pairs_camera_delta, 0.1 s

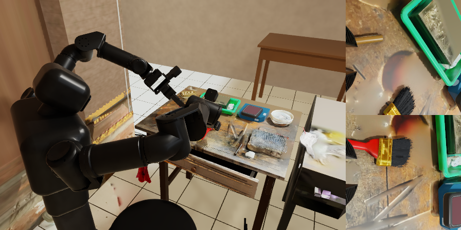R 195 56 1207, 38 30 87, 84 28 -46, 32. L 50 -57 1356, 63 54 56, 33 46 -82, 31. Camera 765, 0 -85 -53

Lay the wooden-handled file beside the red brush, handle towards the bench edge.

R: position x=+0 y=+0 z=+0 rotation rx=+0.0 ry=+0.0 rz=-0.1 grip=+1 | L: position x=-14 y=+8 z=+13 rotation rx=-0.5 ry=-9.6 rz=-0.6 grip=-1
